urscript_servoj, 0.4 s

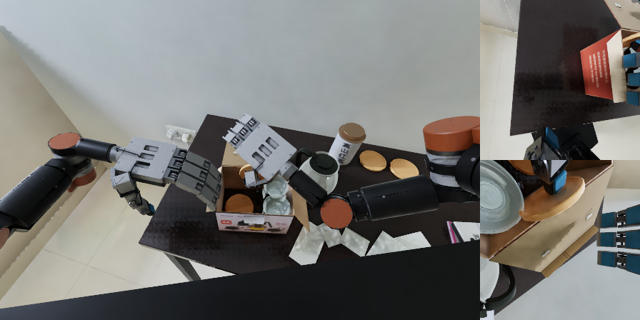R joints -37 86 -16 -74 116 -56 -80, 544 -89 135, 42 -17 -89, -91 -9 -41, 72, tips -103 -50 145, -119 -139 144, -91 -155 141, -65 -174 139. L joints -137 -84 -56 38 -113 -92 -77, 440 140 132, -1 -1 -100, 21 -98 1, 136, tips -103 40 146, -152 198 132, -124 218 129, -89 225 132. Torso joints 505. Base. Head -8 52. Camera 129 -9 682, 61 -8 -79, -13 -99 0
servoj([-0.6428, 1.5037, -0.2869, -1.2981, 2.0250, -0.9805, -1.3972]) # right
rq_move(125) # right
set_thumb([-0.103, -0.050, 0.145]) # right
set_index([-0.119, -0.139, 0.144]) # right
set_middle([-0.091, -0.155, 0.141]) # right
set_ring([-0.065, -0.174, 0.139]) # right
servoj([-2.3858, -1.4577, -0.9716, 0.6678, -1.9775, -1.6057, -1.3505]) # left
rq_move(16) # left
set_thumb([-0.103, 0.040, 0.146]) # left
set_index([-0.152, 0.198, 0.132]) # left
set_middle([-0.124, 0.218, 0.129]) # left
set_ring([-0.089, 0.225, 0.132]) # left
set_torso([0.505])
set_base([0.000, 0.000, 0.0000])
set_head([-0.1388, 0.9051])

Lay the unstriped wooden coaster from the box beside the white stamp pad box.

servoj([-0.6582, 1.5044, -0.2874, -1.2988, 2.0051, -1.0061, -1.3906]) # right
rq_move(167) # right
set_thumb([-0.101, -0.056, 0.142]) # right
set_index([-0.107, -0.123, 0.141]) # right
set_middle([-0.080, -0.139, 0.137]) # right
set_ring([-0.055, -0.157, 0.135]) # right
rq_move(17) # left
set_base([0.000, 0.000, -0.0006])
set_head([-0.1368, 0.9043])
